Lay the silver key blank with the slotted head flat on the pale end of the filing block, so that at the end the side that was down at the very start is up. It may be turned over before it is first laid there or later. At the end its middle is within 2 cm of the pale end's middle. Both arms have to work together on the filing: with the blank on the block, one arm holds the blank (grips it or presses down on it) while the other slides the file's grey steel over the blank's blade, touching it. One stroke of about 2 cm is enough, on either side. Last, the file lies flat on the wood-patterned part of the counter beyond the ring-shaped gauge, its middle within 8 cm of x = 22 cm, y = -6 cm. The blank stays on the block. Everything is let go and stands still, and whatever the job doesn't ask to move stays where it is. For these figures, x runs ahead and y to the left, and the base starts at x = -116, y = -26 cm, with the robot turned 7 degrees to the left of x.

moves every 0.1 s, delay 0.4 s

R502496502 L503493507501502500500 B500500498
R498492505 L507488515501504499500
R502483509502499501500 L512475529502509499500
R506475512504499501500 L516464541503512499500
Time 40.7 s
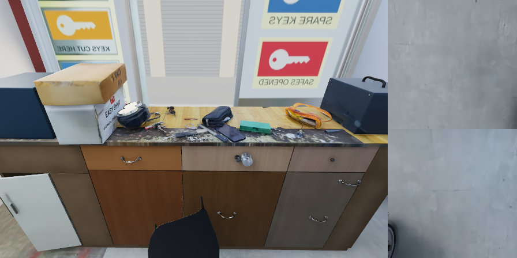C528 R605751251498599514600502499084e612635168 L380748227499599512600501504084e379624151

R511467516505499501491 L519459548504514498500e476507518
R513461518504498501491 L519457551505515498500e474509525
R514459519504498501492 L519456552505515499500
R513461518505499501494 L520456552504515499500
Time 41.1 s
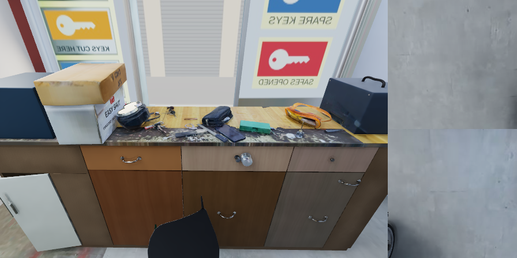C528 R607746253499599516600501500084e615634167 L384740236501599515600500494084e376625153

R513460518505499501493 L521456552504515498500
R514459519505498501494 L520455552505515498500
R515458519505498501492 L521454550504515499500
R514458519504498502494 L522453549503514500500
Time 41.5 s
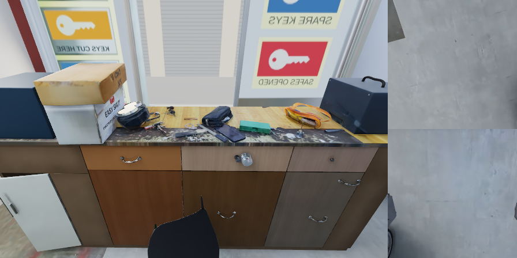C528 R615730261498597522600501502073e622632164 L393721257508598520596498471084e366629164

R514460519504498501493 L523452548503514500500
R514461518505498501494 L523451546503514500500
R513460518505498501493 L524449544502514501500
R514459518505498501494 L526448542501514501500
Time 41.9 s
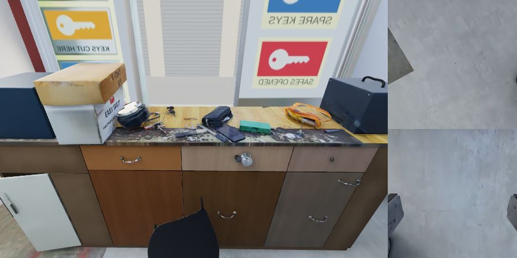C528 R623712268498596529600501504063e630629164 L402702277515596522587498450084e359635183

R514458519505498501492 L526447540501513502492
R514458519504498501494 L526447538501512502492
R514460519504498501493 L528445537500513503491
R514461518505498501494 L529443535499513503493
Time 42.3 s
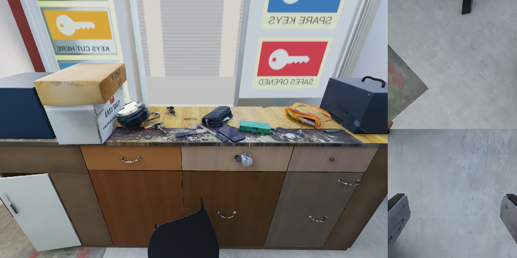C528 R631695276497593535600501507054e640627166 L412681294519596520574500432084e360641211

R514460518505498502492 L531441534499512504492
R514459519504498502494e530488515 L532441531499513504493e549474576
R514459519504498501493e531487517 L533439530499513504491e551467571
R515458519505498500494 L533439529498512505493
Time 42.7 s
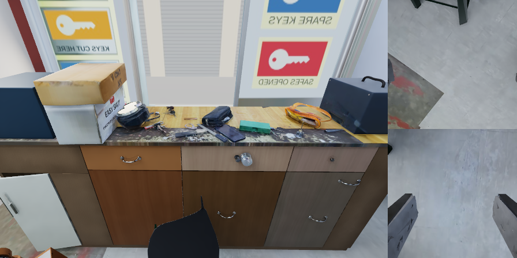C528 R638678284496591541600500510045e650624171 L422659309518597515559502419073e369639244

R514460518505498501493 L533438528498512505492
R513461517504498501494 L533438528498513505493
R514460518504498501492 L533438528498513505492
R515459519505498501494 L533438527498512505493
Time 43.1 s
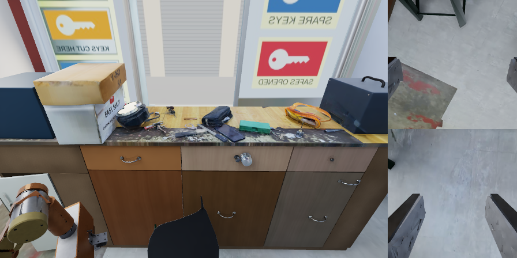C528 R646660293495588547599500512036e662620178 L434636321513599509542503409062e387628274

R512465516504498501494e521484514 L532441525498512505492
R509472513503498501500e519485512 L530443524499511505494
R505482508 L522458518499508503495
R501490504501499501500 L515471512499505502500e509464513
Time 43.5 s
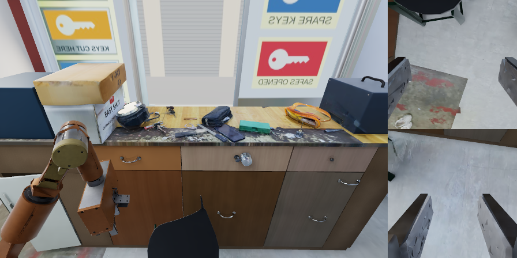C528 R654643300494585553599499514026e671615185 L447611332506600503523502403051e404606297

R498496502 L508486505e502481507
R496500500 L502494502
R496501499
R496501499
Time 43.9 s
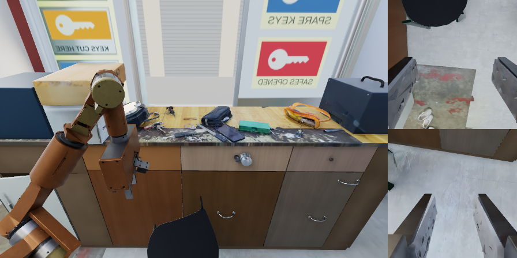C528 R659632305493582557599498515022e677610190 L458592340500600500509500400043e415584308

R495501500
R495501500
R498501499
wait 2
R501498501e502497500
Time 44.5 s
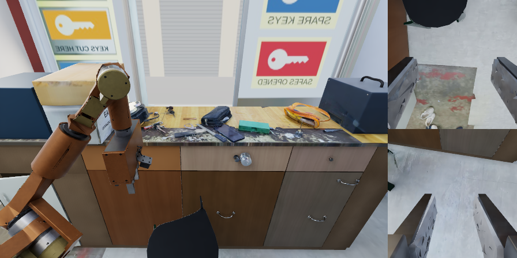C528 R659631306492582557599498516022e678610190 L459589341500600500507500400042e415580309

R505492503500501501500e509489501
R511483507501503502500e518478503
R515474512501504503500e527466507
R514466517501504504500e533455513
R510457523501504505500e536445519
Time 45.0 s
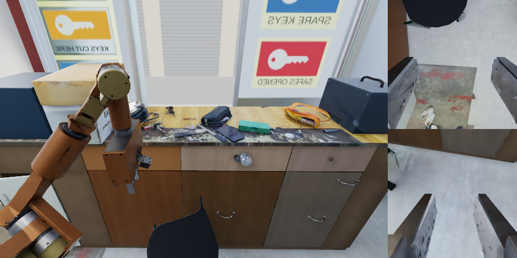C528 R658630306492582557599499516022e679608191 L459589341500600500507500400042e415580309

R501451530501504506500e536436528
R488447537500503508500e533430538
R472445542499502511500e527427548
R453446546498500514500e519427558
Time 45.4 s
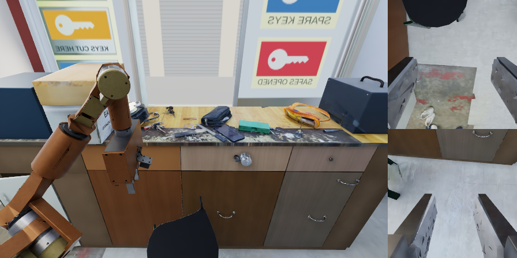C528 R664618312490580559599505510022e690593195 L459589341500600500507500400042e415580309

R433450547496499517500e509430569
R413457545493498520500e497437578
R395465540489497522500e486446586
R381474532485497524500e474459592
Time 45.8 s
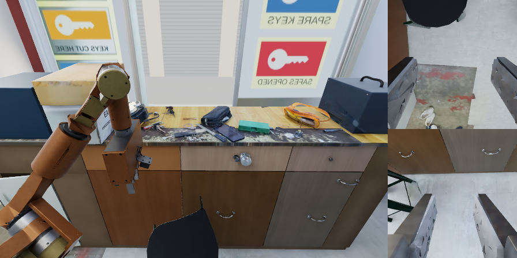C528 R656595328481578560598521504022e702564212 L459589341500600500507500400042e415580309

R371484521481497525500e463473592
R367488509477496525500e455487588
R367492498474497526500e448500583
R373496488471498525500e445512573
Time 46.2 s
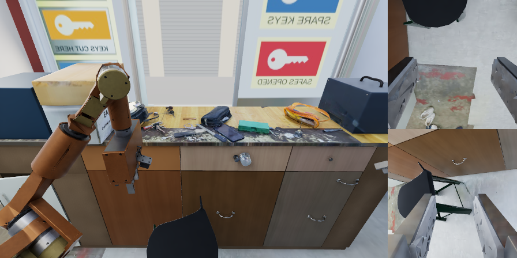C528 R617576346455574550586551501022e699540245 L459589341500600500507500400042e415580309

R383497481470498522500e444521564
R396496477471498520500e445527553
R411495476472498518500e449529541
R427495478474499515500e455529531
